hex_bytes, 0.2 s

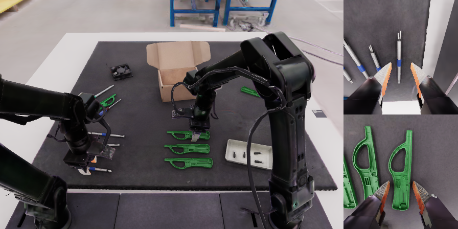R 77 607 544, -17 99 -1, 2 1 100, 51. L -259 589 396, 0 100 0, -14 0 -99, 41. Camera 623, 0 69 73, 100 1 0

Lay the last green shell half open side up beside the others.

8118177227F97FC8186BF8008008008008008008DD
